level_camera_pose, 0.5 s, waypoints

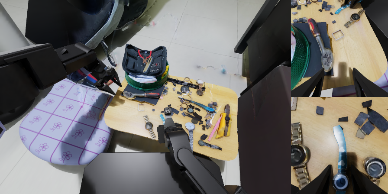R 93 599 178, -7 88 48, 99 0 14, 34. L -140 521 350, 62 72 -31, -45 0 -89, 51. Base. Camera 612, 0 86 51, 100 0 0
R523650295493588548599500514034 L465630337562572469455500411051 B500500500

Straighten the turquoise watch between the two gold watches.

R524650295494588548599500514000 L465630337562572469455500411052 B500500499
